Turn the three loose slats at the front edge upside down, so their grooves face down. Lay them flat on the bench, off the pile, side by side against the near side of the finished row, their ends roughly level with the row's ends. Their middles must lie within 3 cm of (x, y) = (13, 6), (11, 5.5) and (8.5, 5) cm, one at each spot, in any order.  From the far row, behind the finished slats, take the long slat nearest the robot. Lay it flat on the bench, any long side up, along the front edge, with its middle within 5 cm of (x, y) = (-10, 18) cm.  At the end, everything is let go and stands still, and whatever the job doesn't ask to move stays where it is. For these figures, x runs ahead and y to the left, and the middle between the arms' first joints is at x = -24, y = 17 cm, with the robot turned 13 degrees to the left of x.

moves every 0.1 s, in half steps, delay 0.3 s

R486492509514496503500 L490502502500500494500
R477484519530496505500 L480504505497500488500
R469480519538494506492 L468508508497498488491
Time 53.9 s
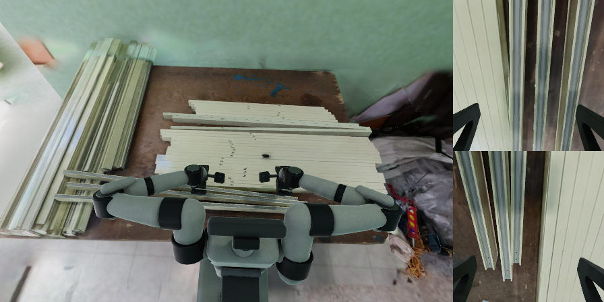C558 R563761363503600505506495600089e613674304 L472762365501600503494503400089e413675314

R475482519538494504492e499488488 L464510508497496488491
R477484521538494504491e496486494 L468510506497498488492e499470476
R475478525538494504500 L468508506500498490500e501470480
R473472531540494504493 L468502510502498490494
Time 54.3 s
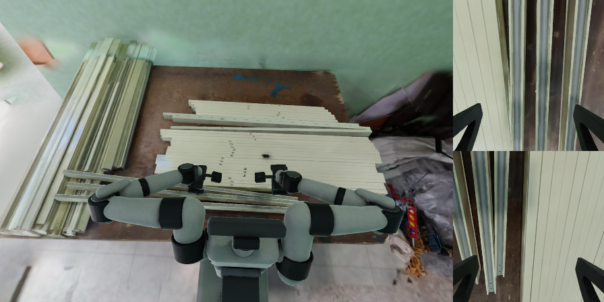C558 R556758367497597525501475597083e614675302 L470763365509600501492502400082e412673310

R467478522538492504500 L473498515501498486495
R471484517536494504493e494504508 L469504512499496488493
R469482519536492506500e493502512 L468508506498496490500
R469474525538492504493 L472506505497498488494
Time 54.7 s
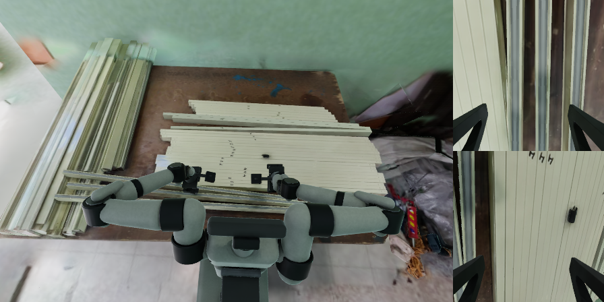C558 R551753371492588547499453588075e613674301 L466765365516599499491501400075e411670306

R473472529542494504500 L468506510499498486500
R469480515538494504495 L466508508497498486493
R470486507536494504500e493532518 L468508506497498488495
R470480507538494504500e493534518 L470506507497498488493
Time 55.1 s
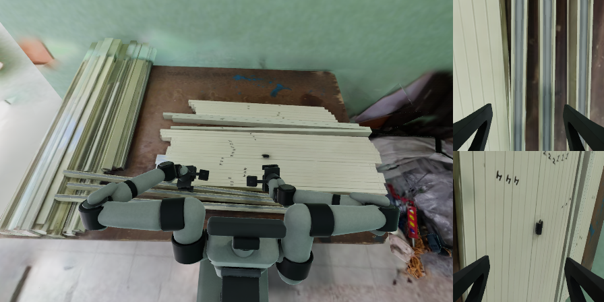C558 R543748375484570570497429570065e612677303 L461766367526596499491501400065e410668303

R470476507538494502500 L470506507497498486500
R470478499538496502506 L470508505497498488494
R470480495538496504506 L472508503497498488500
R470484491536496506508 L474506503497500486493
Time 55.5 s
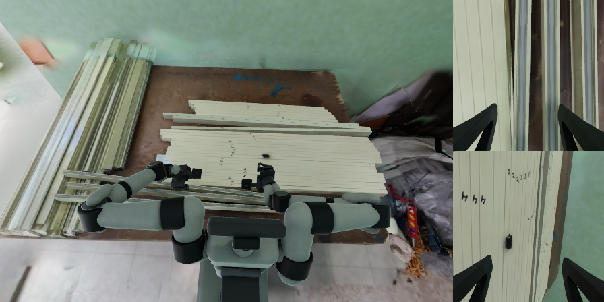C558 R536744377478548585498413549061e611684306 L456767369536593498491501400055e410668302

R468478492536496506505 L470506503495500486495
R467478490536496504506 L470506503495498488493
R467478490536496504500 L474506503497498488500
R474484491534498504506 L478504503497500488494
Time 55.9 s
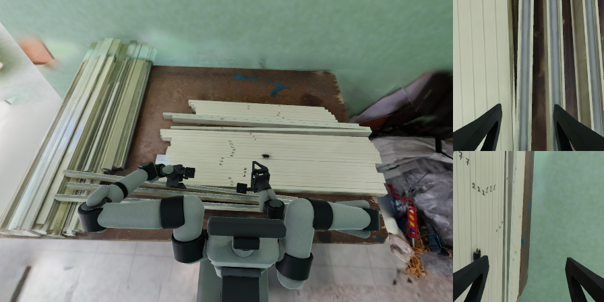C558 R530739377474526593499404527068e611696306 L453768370543590497490502400048e409670303

R478488493528498505505 L478504503498500490500
R480492493522498503500 L484504505498500492500
R488496495514498501500 L494502502498500494500
R490496494512498499500 L496502504498500494495
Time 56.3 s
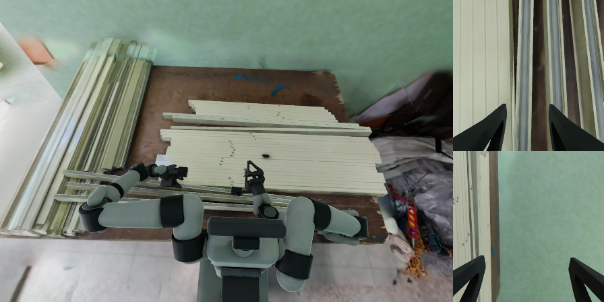C558 R523733376470498595502400499075e608712303 L446770371551586496491501400038e409672303

R492494496514498499500e493532478 L496500504498500494495
R492494496514500501500e491536474 L492500504
R494502494508500502500 L496500502500500496500
R490500494508498500500 L494500504500500494500
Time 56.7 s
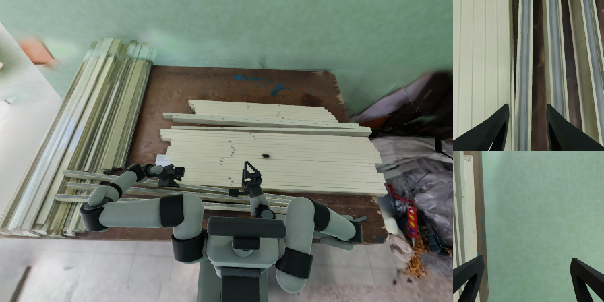C558 R520730375468487594504401487076e606719301 L444770371554584495491500400033e409673304

R492496498512498499500 L494502504498500494500
R494494498512500499500e489530477 L494502502
R498500496506500500500e493524478
R498510494
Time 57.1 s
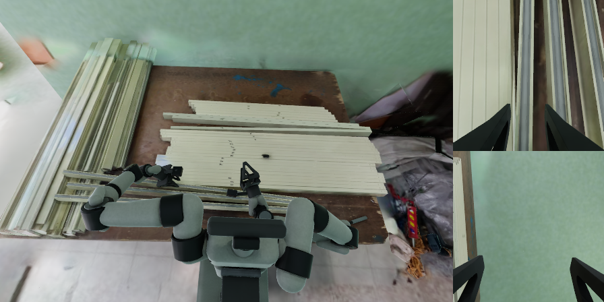C558 R518729375468480593505402481076e604724298 L443771372556583495490500400031e409674305

L500496504
L502496504
hold
hold
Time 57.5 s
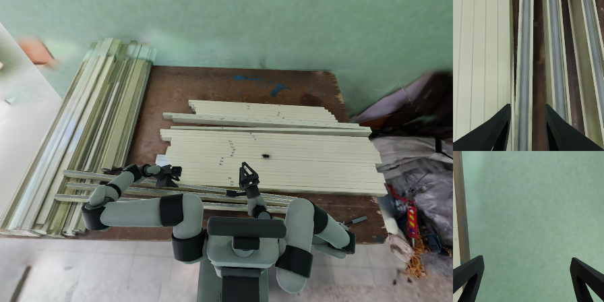C558 R517729374467477591506403477076e603727295 L442771372557582494490500400031e408675305

hold
hold
hold
hold
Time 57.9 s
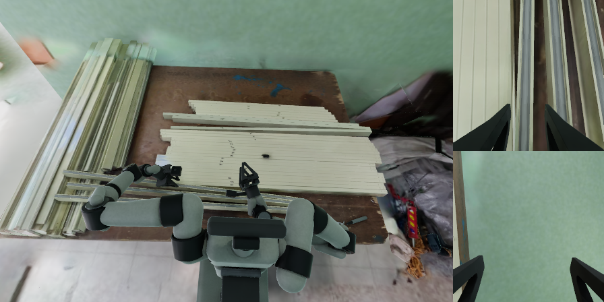C558 R517729374467476591506403477076e603727295 L443771372557582494490500400031e408675305

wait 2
L504530502
L508560502
L508560498
L508546498
L502540500
L500526502502502500469
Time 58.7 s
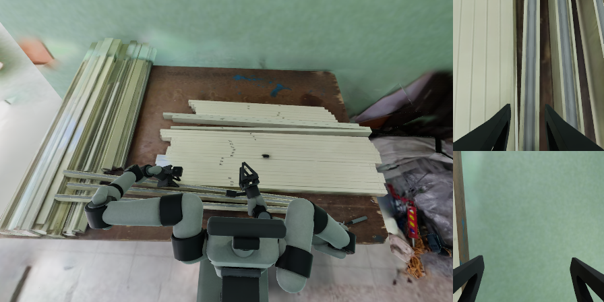C558 R517729374467476591505403477076e603727295 L443775373557582494491500400031e409678307

L502512500502502500469
L500502502502500500483
L498502500502500500484
L498502500502500500484
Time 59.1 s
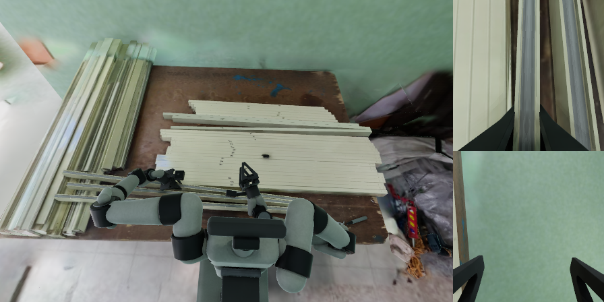C558 R517729374467476591505403477076e603727295 L444783372558581493490498400017e409684309

L508484500
L516468499
L530448503
L534440504
L520454509
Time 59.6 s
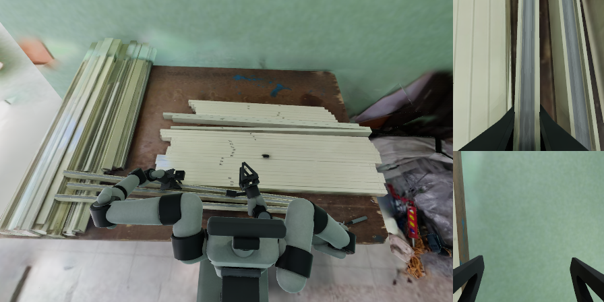C558 R517729374467476591505403477076e603727295 L445783372558581493490499401017e409684309

L504476508
L494494504
L494496504
L494496504
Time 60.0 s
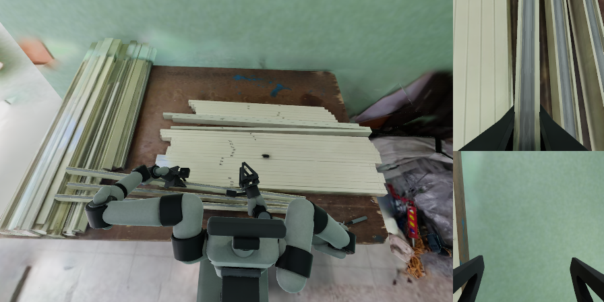C558 R517729374467476591505403477076e603727295 L451775371558581492489498401017e409678307

L496496504
L496496504
L496496504
L496496504
L496496504
L496496504
L498496504
L500496504
hold
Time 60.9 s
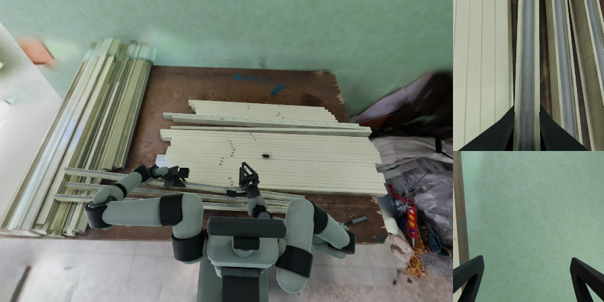C558 R517729374467476591505403477076e603727295 L451775371558581493490499401017e409678307

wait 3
L528490505496498500490
L557484509490494498490
L577478512490496496490
L585478512490498494490
L584480508486498497490
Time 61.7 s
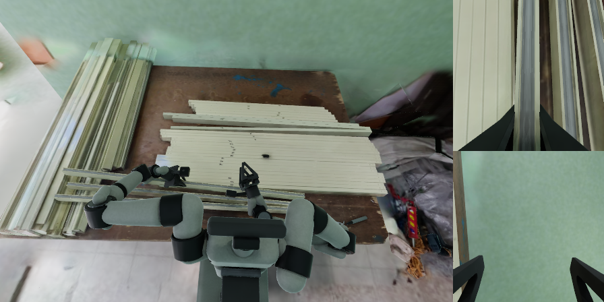C558 R517729374467476591505403477076e603727295 L452773373557582494493497400017e409677307

L578482508486496497490
L579482512484498497490
L583482512482498495490
L583480516482498495490
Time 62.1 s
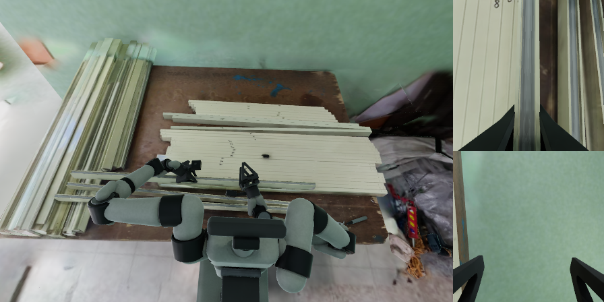C558 R517729374467476591505403477076e603727295 L466769376558581491498490401017e410678311

L581476518482498495490
L579476520478498495490
L573478521478496495490
L573474521476496495490
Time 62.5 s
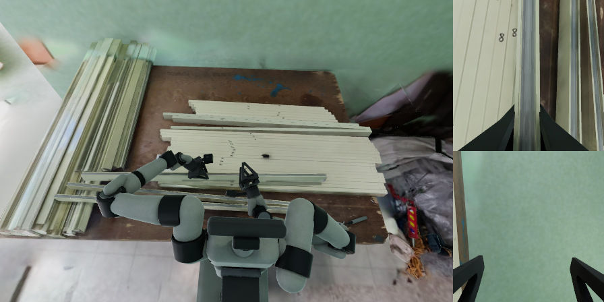C558 R517729374467476591505403477076e603727295 L480766379560578484502478403017e414682318

L573468519472496493490
L563470515478498493490
L559460513476498493490
L554450507466496494490
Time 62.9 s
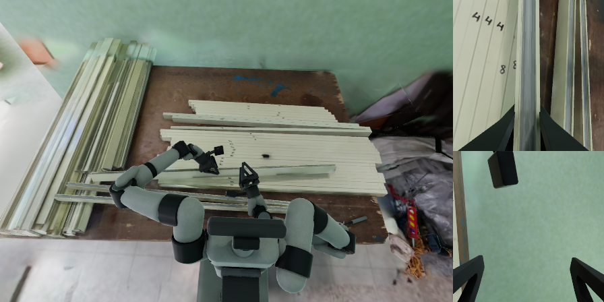C558 R517729374467476591505403477076e603727295 L491763383562575476507465407017e419686326

L551430510462496492490
L544418504461496490490
L536416498463496490490
L530420495463496490490
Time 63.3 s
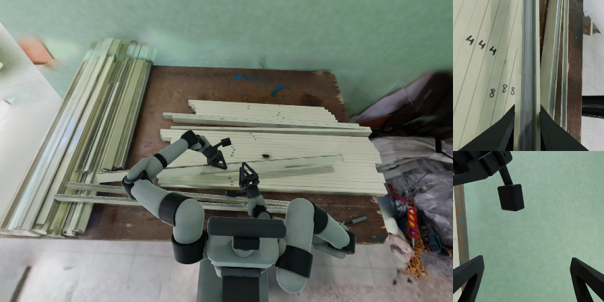C558 R517729374467476591505403477076e603727295 L501755386566566463511444418017e427688335

L523428489464496492490
L523434487464496492490
L525446477463498490490
L525456471465498490490
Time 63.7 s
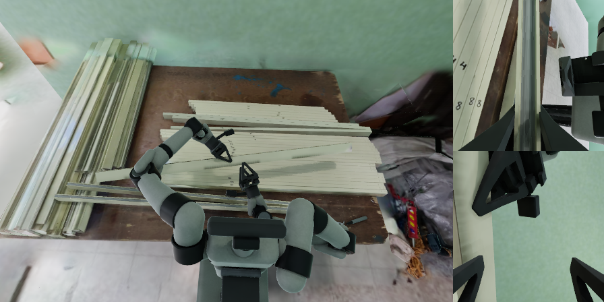C558 R517729374467476591505403477076e603727295 L506740386570552452512425435017e433685340

L520472463468498492490
L516482465472500493490
L515490469476500493490e508494502
L515492473480500493490e508492502
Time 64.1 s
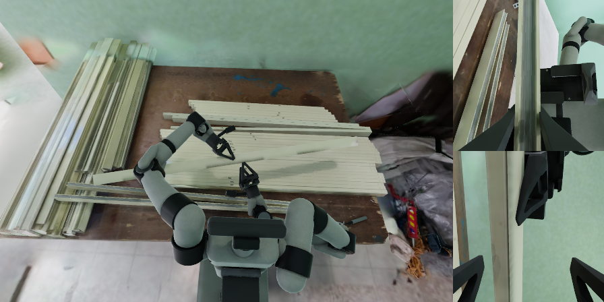C558 R517729374467476591505403477076e603727295 L509732383574539445510413452017e436683342

L511490481486500495490
L509492488490500494490
L509492486490500494490
L507496484490500496490
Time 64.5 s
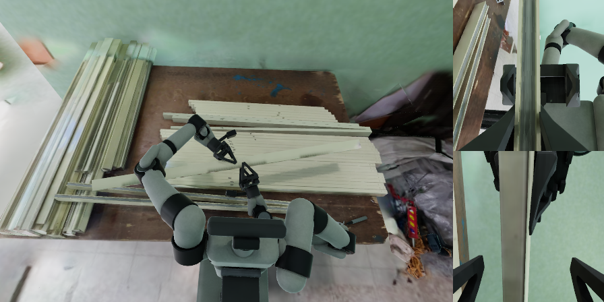C558 R517729374467476591505403477076e603727295 L511730376575527440508406468017e437682342

L507498484490502496490
L507498484488502497490e506494502
L505498488490500496490e506490502
L504494496496500496490
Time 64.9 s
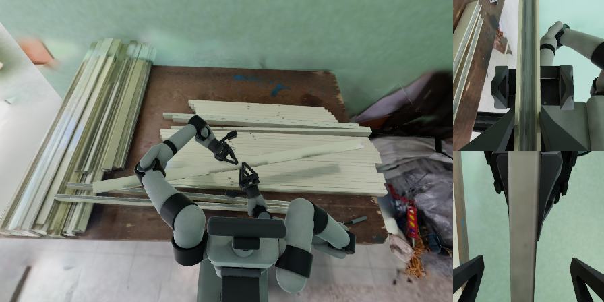C558 R517729374467476591505403477076e603727295 L512729375576524439507404471017e437682342

L506492500
L506492500
L504494500
L504496502
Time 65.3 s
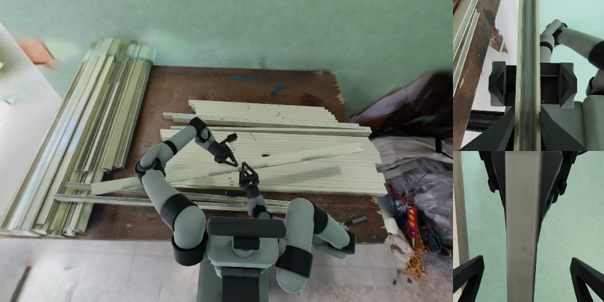C558 R517729374467476591505403477076e603727295 L512730373576521438507403476017e437681342

L504496502
L504494500
L504494500
L504496500
R500502506500500500460 L504496500
R499504514500500500460 L504496500
R499504512500500500460 L504494500
R496506504498500500460e494512492 L504494500
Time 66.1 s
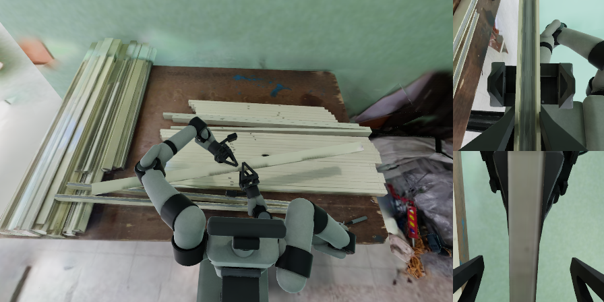C558 R517729374467476591505403477076e603727295 L512729373576521439507403475017e437681342

R498504502498500500474e496510492 L504496500
R498504500498500500483 L504496500
R498504500498500500483 L504496498
R498504500498500500483 L504496498
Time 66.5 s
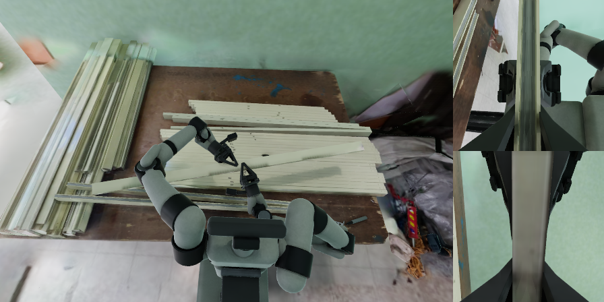C558 R517729376468476591505403476018e603728295 L512729373576521439507403475017e437681342

L504496500498500498525
L502498500498500498525
L504498498498500498522
R498492498
R500492500
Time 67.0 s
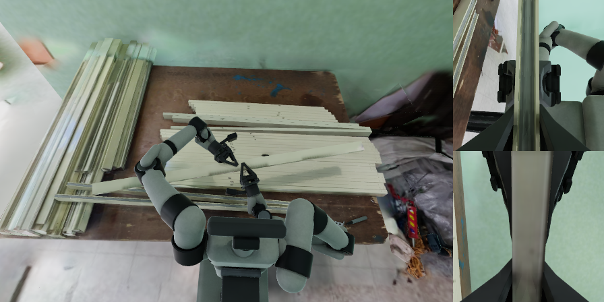C558 R517730376468477592505403478018e602729295 L513729373576521439507403475028e437681342

R500492500
R500494500
R500494500 L493496528508500502534
R500494500 L489490557518500503534
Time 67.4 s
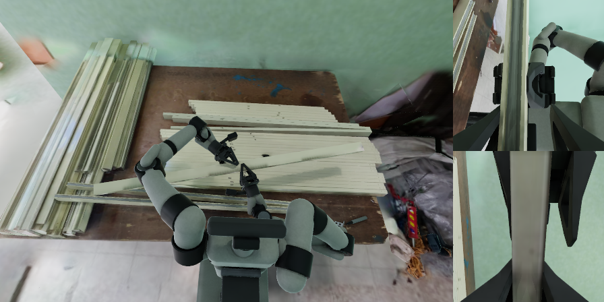C558 R517731376468479592505402479018e602729294 L513728373576520439506403476041e438680342

R500494498 L489490555520500505521
R514506497488502499490e509494482 L480478533524504505500
R528520497472504495490e523478479 L465474524528508505500
R536522496466506496490 L451468526532508506500
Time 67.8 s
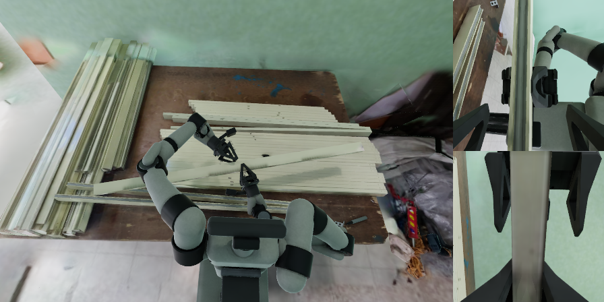C558 R517731376468478592505402479018e603729294 L511727380577525441507405469073e439679343

R538528496464506494490 L443468531534504508500
R540526498464508494490 L443468527534504506500
R538516500466506494490 L443470525536506506500e479452469
R540510506470506493490 L439480515534506508500e474456463
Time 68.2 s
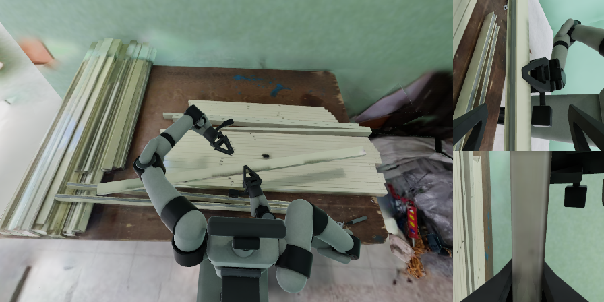C558 R521736375469497595502400498018e606724292 L506721385573538443507413451074e438673341

R543502510474506493490 L438486507532504508500
R540504508472506493490 L432500491530504507500
R540508504470506493490 L427510481530504505500
R538506504474506495490 L424522470526504505500
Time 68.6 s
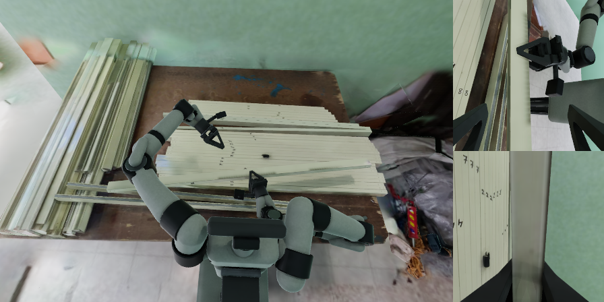C558 R528744373474527593500404527018e611708299 L496715389570552451506427431074e433665335

R534506506476506495490 L426526465522502503500
R524506503482502497490 L445522471516500503500
R524510501480502499490 L444524469514500503500
R528516499476502499490 L444526461518504501500
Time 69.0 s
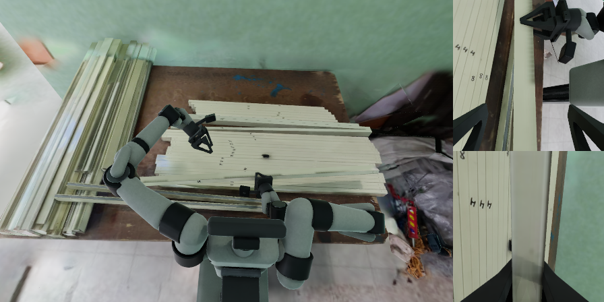C558 R536749372479548585498413549018e613693303 L484716385566563459503443418074e424661324

R530514501478504497490 L442528463516502501500
R530512501480504499490 L438530463514500503500
R528516497476502499490 L438532461518504505500
R526518495476502499490e496456496 L438532459516504503500
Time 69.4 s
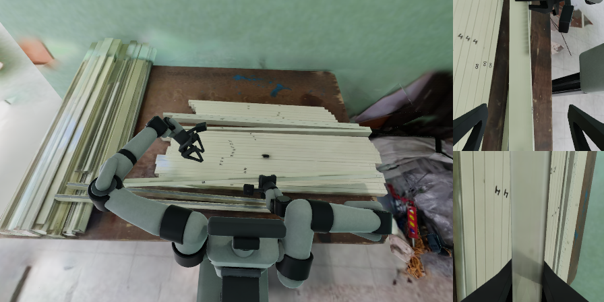C558 R541753371481563576498423563018e614685302 L475719378566567465501453412074e418658313

R534520498476504499490e494454500 L436534461516502503500
R540518506476504497490 L438536459518502503500
R526510507482502499490 L448534462516502503500
R530518501478502499490 L450540466516502503500
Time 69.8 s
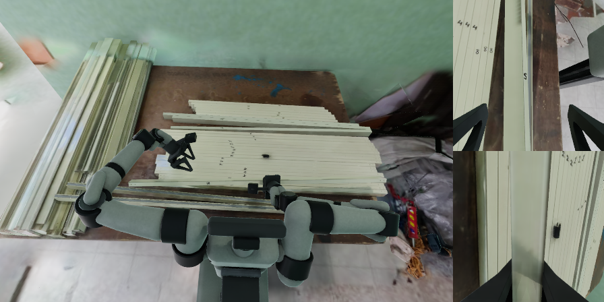C558 R545758369482574565499434575018e614680300 L466723372564570470498463407074e415657303

R538532494468504500490e494470500 L454548466518504505500
R536520498478504499490e492470502 L465540470510502504500
R536512508482504497490 L477548477510500504494
R526518501472502501490 L481564485514502503494
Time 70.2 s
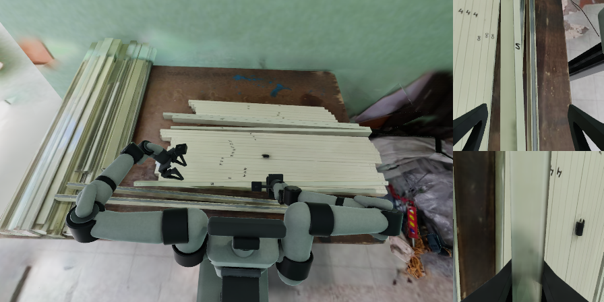C558 R549762368483583552500447585018e614676300 L457729365563574478495475403074e413655293

R524518499478502501490 L485552485508502504500
R528518501482502499490 L493558486504500504492
R524520497478502501490 L498564498510500506492
R526522497478504499490 L498566496510500504500
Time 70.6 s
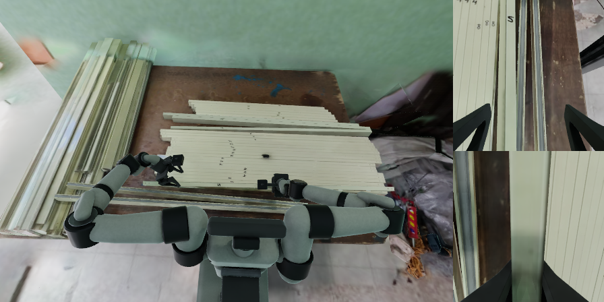C558 R558769366485593533503467594018e613672301 L452740361562577484494485401068e413656290

R524524499480504499490 L508572494506502502493
R514528497478502501490 L508570500508502504493
R512530495480500503490 L510568500506502504500
R508516496488500503490 L506544494
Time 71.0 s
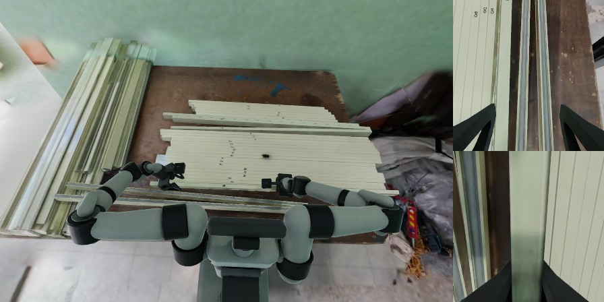C558 R563774365487597520504480598018e612673302 L452750361560579490495492400058e412659293

R504512498490502500490 L502536498502500502492
R504512500490502500490 L502534500504502504492
R506516500490502500490 L504538496504502504500
R508514498492502500490 L506532494
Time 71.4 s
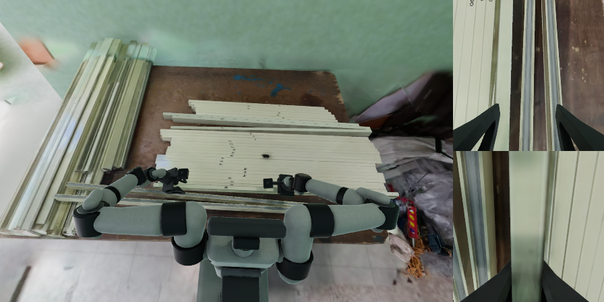C558 R565779364486599510504491599018e612675305 L454760361560580493495496400050e411663298

R504508500494502500490 L502528496
R502504500494500502490 L500524496
R502504502 L500520496502502502500
R504504500 L500518496
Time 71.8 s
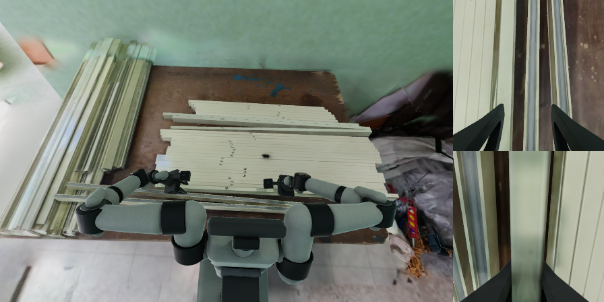C558 R566782364487599505505496600018e612677306 L455765362559581495495498400043e411665300

R504504500496502500490 L500518496
R502504500494500500490 L500520494
R504504502 L500518494502502502500
L500512494
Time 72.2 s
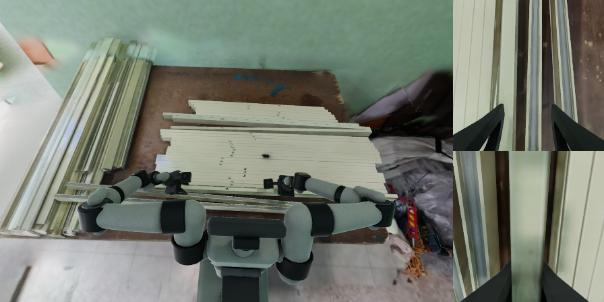C558 R566783364486599503505498600018e611678307 L455768362558581496494499400043e411666301

L498508494
R500496502 L500506494
R500496502 L500508494
L500506494
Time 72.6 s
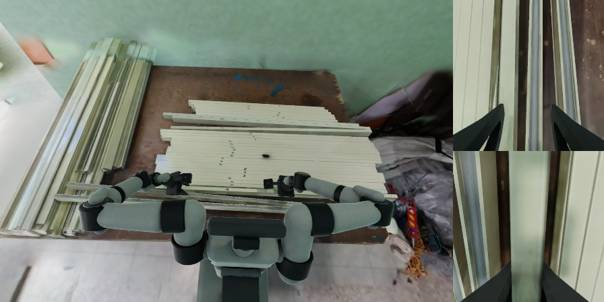C558 R566784363486599501505500600018e611678308 L455769362558581497494500400043e411667302

L500506494
L498506494
L498508494
L498506494
L498506494
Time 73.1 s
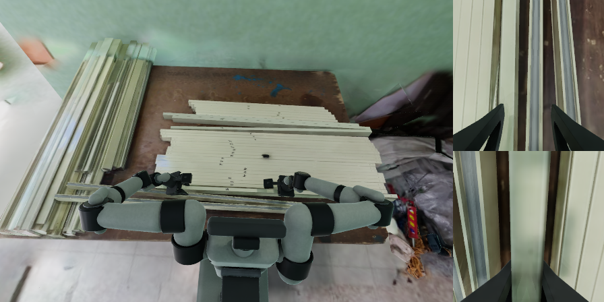C558 R566784364486599500505500600018e611678308 L455769362558581497494500400043e411667302

L498506494
L498506494
L498506494
L498506496
L500504496
L500502498
hold
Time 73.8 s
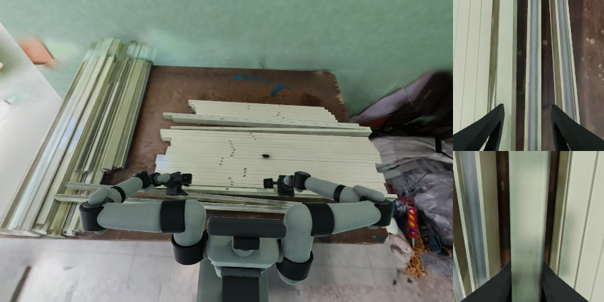C558 R566784364486599500505500600018e611678308 L455770362558582496494500400043e411667302

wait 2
R504514502
R508526504
R510536504
R504538500
R500532500
